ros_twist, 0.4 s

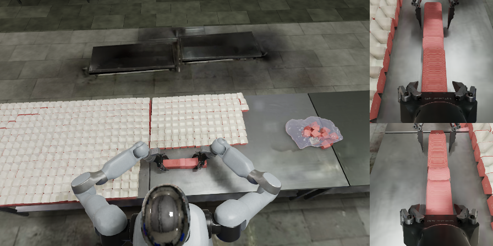R 436 -134 33, -1 53 -85, 100 1 -1, 81. L 437 37 33, -1 -52 -85, -100 0 1, 80. Camera -86 -46 1451, 52 -3 -86, -5 -100 0

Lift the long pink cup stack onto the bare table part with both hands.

right_twist: {linear: {x: 0.004, y: -0.034, z: 0.164}, angular: {x: 0.00, y: -0.01, z: 0.00}}
right_gripper: {position: 0.085}
left_twist: {linear: {x: 0.005, y: 0.034, z: 0.166}, angular: {x: -0.01, y: -0.01, z: 0.00}}
left_gripper: {position: 0.085}
